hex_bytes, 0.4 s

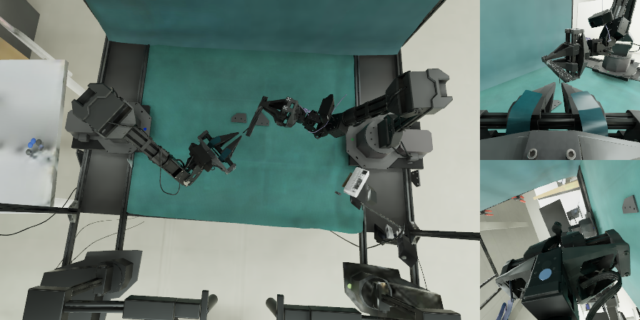R 82 874 371, -92 1 40, 1 100 0, 7. L -9 871 259, 78 -1 63, 63 2 -78, 9. Camera 1048, 0 98 21, 100 0 0

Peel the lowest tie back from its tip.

800800800800800800FFF8037F7894800800800DEA
